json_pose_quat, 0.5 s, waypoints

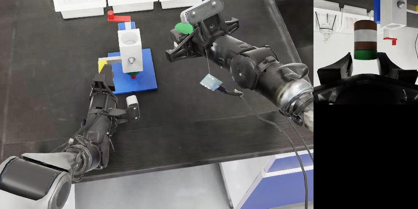R 535 -84 265, 84 36 -40, -40 92 0, 40. L 551 98 125, 97 -23 1, -1 0 100, 19. Camera 13 50 819, 52 -7 -85, -14 -99 0
{"right": {"position": [0.535, -0.084, 0.265], "rotation": [0.537, -0.170, 0.819, 0.110], "gripper": 0.040}, "left": {"position": [0.551, 0.098, 0.125], "rotation": [0.557, 0.551, 0.436, 0.443], "gripper": 0.019}}

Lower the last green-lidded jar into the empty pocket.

{"right": {"position": [0.535, -0.083, 0.265], "rotation": [0.537, -0.170, 0.819, 0.109], "gripper": 0.000}, "left": {"position": [0.553, 0.107, 0.125], "rotation": [0.550, 0.540, 0.444, 0.458], "gripper": 0.007}}
